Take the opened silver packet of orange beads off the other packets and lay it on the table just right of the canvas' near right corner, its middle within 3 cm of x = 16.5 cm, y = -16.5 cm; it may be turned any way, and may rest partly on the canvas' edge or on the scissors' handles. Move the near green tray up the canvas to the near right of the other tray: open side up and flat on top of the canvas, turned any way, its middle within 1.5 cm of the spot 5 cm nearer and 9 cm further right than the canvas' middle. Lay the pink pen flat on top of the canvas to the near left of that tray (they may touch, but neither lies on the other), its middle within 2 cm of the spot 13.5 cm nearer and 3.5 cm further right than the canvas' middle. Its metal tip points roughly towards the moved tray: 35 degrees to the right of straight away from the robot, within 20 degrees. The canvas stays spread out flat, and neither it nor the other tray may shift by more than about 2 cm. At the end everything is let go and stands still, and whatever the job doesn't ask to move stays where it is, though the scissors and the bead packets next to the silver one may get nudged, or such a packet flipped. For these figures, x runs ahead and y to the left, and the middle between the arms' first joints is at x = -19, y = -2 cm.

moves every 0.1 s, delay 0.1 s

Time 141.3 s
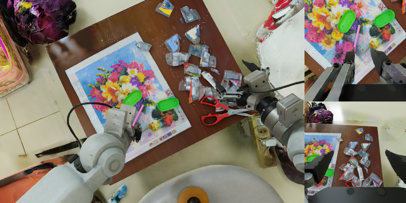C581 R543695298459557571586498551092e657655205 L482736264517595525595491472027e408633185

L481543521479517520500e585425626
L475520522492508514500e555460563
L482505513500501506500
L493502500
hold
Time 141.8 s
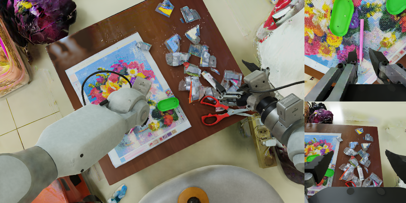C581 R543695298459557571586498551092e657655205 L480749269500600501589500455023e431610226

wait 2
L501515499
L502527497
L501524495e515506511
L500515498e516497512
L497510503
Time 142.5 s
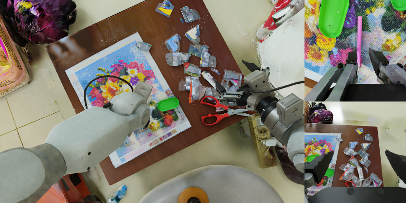C581 R543695298459557571586498551092e657655205 L481757268501600500590499456023e434614228

L497506501
L498502501
L498501502500500501477e509492507
L497500503500500501478e511490508
L499499501500500500486
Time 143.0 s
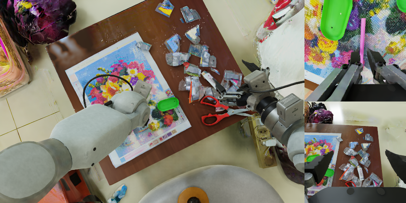C581 R543695298459557571586498551092e657655205 L480759269500600500590500456010e437612231

L498499501500500500495
L499494502500500500495
L498489503500500500495
L499481501
L501476498
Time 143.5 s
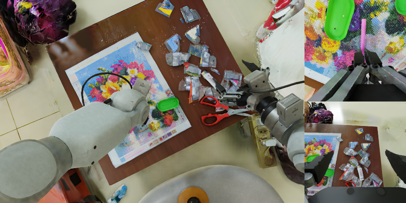C581 R543695298459557571586498551092e657655205 L479756270500600500590500456006e438609231

L502484498e502483501
L501495498e504491503
L500500497
hold
hold
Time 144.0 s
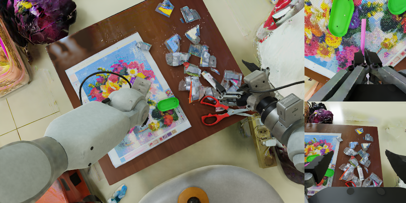C581 R543695298459557571586498551092e657655205 L480751269501600500590500456006e438603231

hold
L502498498500510500495
L503496497500520500495
L505497494500531501495
L506499493500538501495
L507500491499541500495
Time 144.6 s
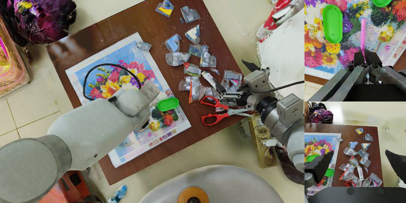C581 R543695298459557571586498551092e657655205 L482750268501600501569500427006e442600233

L505500492499541500495
L504500493500541501495
L505500493500541501495e506497502
L505500492500541501495e498502499
L508501492499539499495
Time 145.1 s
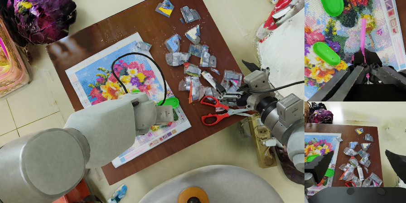C581 R543695298459557571586498551092e657655205 L485750265500600501497501400006e451595237

L508500490499540500495
L505499493500541501495e505498502
L504500492500541501495e497503499
L508501492499540499495
L509501491499541500495
